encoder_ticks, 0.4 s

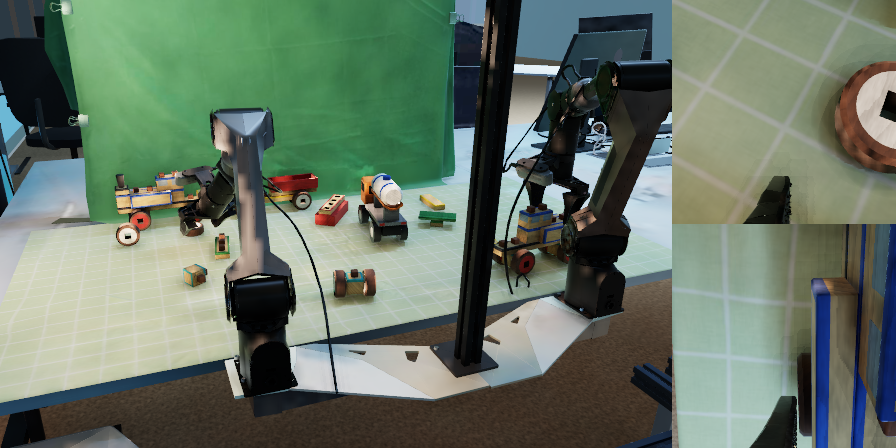R joints -20 69 -43 2 68 -117, 174 -354 111, 0 -1 -100, 99 11 0, 84. L joints -5 123 -83 55 27 -78, 540 333 39, 60 32 -73, 47 -88 -1, 77. Camera -689 424 499, 88 -31 -36, -33 -94 0
1825,2834,1555,2067,2817,719,84,1988,3449,1099,2677,2358,1164,77

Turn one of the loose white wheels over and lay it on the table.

1825,2834,1555,2067,2817,719,83,1983,3451,1082,2696,2356,1143,78
